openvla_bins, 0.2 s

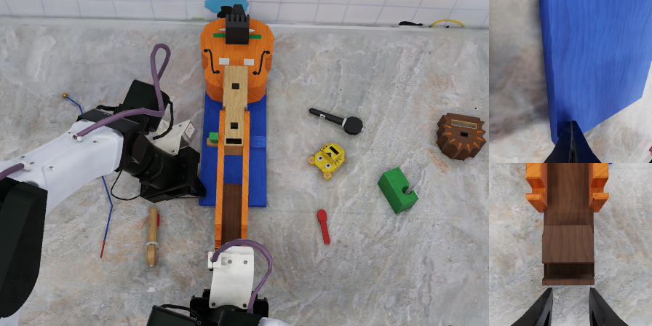R -21 194 774, 0 -16 99, 100 3 1, 26. L -74 48 897, 57 39 72, 82 -25 -51, 0. Camera 841, 2 -47 -88

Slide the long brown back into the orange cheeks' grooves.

129 124 129 128 128 128 73 128 128 128 128 128 128 0
